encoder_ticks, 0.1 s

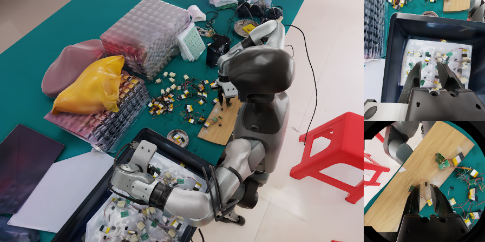R joints -59 -97 80 -26 11 -16 53, 126 -175 53, -24 36 -90, 84 54 -1, 20. L joints -75 92 -63 13 -37 0 -87, 258 231 149, -3 -50 -86, -100 5 0, 30. Camera 62 418 867, 20 -47 -86, -92 -40 0
1380,949,2953,1755,2175,1866,2645,20,1189,3094,1333,2197,1626,2043,1062,30

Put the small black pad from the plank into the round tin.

1403,1004,2968,1787,2134,1885,2611,19,1189,3094,1333,2197,1626,2043,1062,30
